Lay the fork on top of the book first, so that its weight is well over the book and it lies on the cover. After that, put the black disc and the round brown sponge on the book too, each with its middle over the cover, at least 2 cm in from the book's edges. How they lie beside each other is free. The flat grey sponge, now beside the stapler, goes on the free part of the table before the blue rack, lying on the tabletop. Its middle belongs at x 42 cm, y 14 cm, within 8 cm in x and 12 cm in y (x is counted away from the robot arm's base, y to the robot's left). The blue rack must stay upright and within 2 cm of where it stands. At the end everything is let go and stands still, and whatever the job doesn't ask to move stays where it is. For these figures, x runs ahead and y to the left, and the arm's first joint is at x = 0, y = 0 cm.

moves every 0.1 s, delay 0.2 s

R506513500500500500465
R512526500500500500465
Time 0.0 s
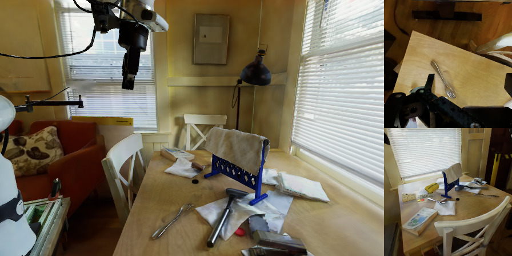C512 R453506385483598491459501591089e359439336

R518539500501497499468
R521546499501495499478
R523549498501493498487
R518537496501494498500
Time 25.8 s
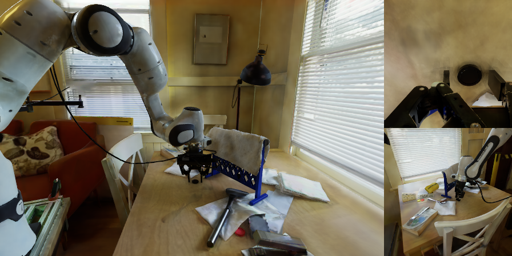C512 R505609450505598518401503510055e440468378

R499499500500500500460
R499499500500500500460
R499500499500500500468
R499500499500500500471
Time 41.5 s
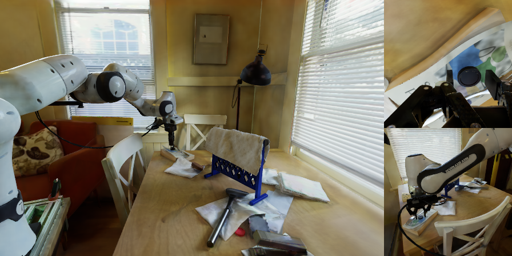C512 R471596532505599511496489599047e416502419

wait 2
R501487499
R500474497
R506466488499506499500
R511463478497511499500
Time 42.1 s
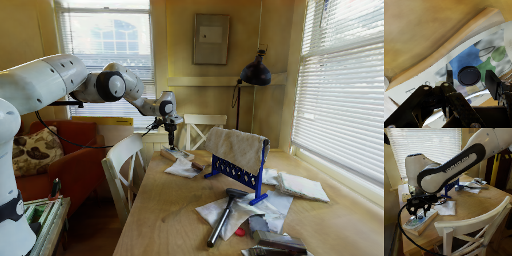C512 R471594532505599511496489599047e416500418

R519473466495518498500
R524485458493523497500
R525495454492526496500
R525501454492527496500
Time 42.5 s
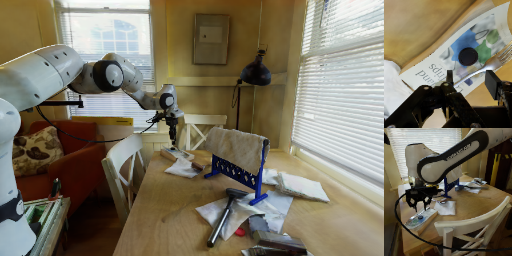C512 R476584527508599510509489599047e416492416

R524502456492527495500
R524501457492527495500
R525500458492527495500
R525498458492527495500
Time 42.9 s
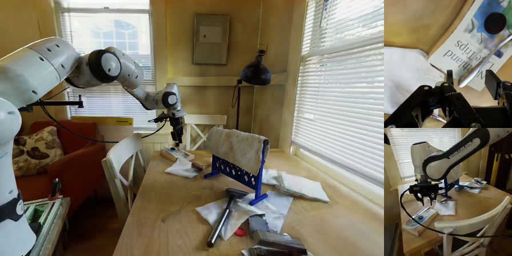C512 R484585514512599501534494594047e416487414

R525498459492527495500
R525498460492526495500
R524498461492526494500
R524498463492526494500
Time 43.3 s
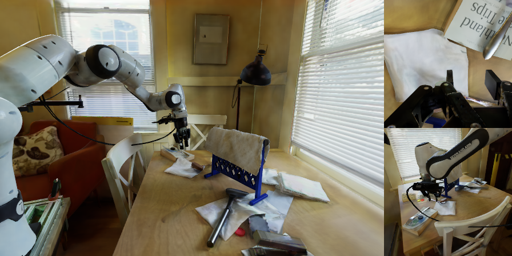C512 R493586502514599492558498581047e416485413

R516498475494519495500
R514500478495516496500
R513503481495514496500
R513504481495513496500
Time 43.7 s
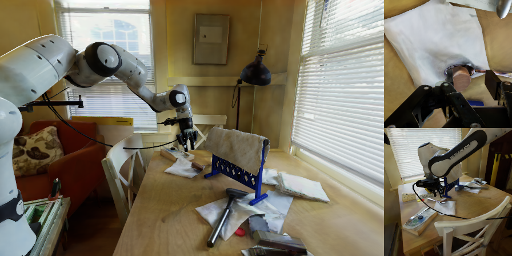C512 R499586492515598484574500567047e417485412

R513504484496511497500
R511507489497508497500
R509509493497505498500
R507511496498503498500
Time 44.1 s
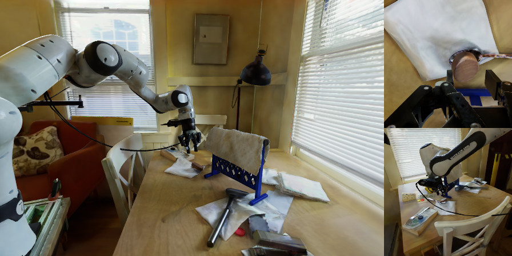C512 R503587486515597480581500559047e418485412

R506511498498502498500
R506511499
R507510500
R508510501
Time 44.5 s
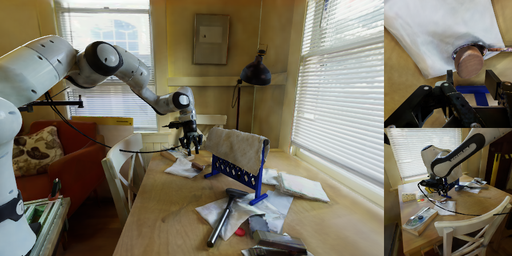C512 R504589483514596478582501557047e418485412

R508508503
R508506505
R507505506
R506504507
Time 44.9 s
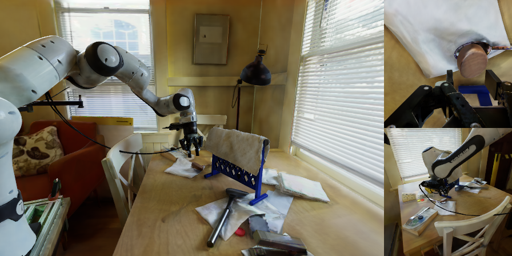C512 R504590481514596477583502556047e419486412

R506504507
R506504507
R505503507
R505502506
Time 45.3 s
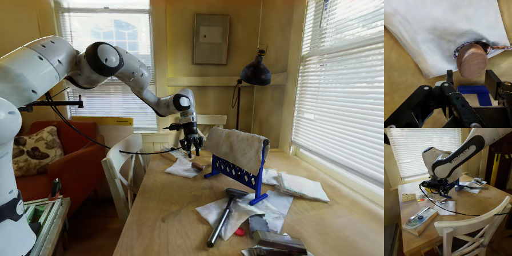C512 R505591482514596477583501556047e419486412

R504500505
R503499504
R502499502
hold
